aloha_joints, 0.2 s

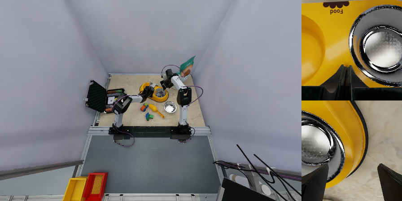R joints 14 127 112 -56 -6 -14, 465 -188 82, 30 17 -94, 47 -88 -1, 70. L joints -40 117 66 25 -6 -3, 427 -32 63, 75 -50 -43, -55 -84 1, 0. Camera -175 -3 959, 48 0 -88, 0 -100 0
[-0.699, 2.034, 1.150, 0.440, -0.102, -0.059, 0.00, 0.242, 2.213, 1.953, -0.970, -0.101, -0.248, 0.82]

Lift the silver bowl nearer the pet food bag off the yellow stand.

[-0.700, 2.056, 1.144, 0.373, -0.099, -0.053, 0.00, 0.271, 2.337, 2.038, -1.029, -0.075, -0.244, 0.82]
